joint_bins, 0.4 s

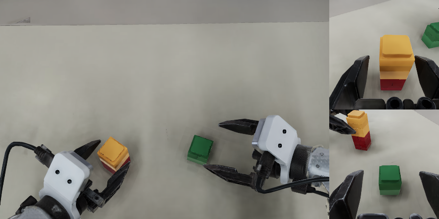R joints -19 -36 8 2 21 10 64, 286 -77 64, 27 89 -37, 95 -30 -1, 63. L joints 9 24 -6 -40 -15 36 -18, 263 82 60, 79 -52 -33, -55 -84 1, 52. Camera 84 -8 685, 38 2 -92, 6 -100 0

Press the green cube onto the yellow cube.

128 128 128 128 128 128 128 202 128 129 128 128 128 128 128 164
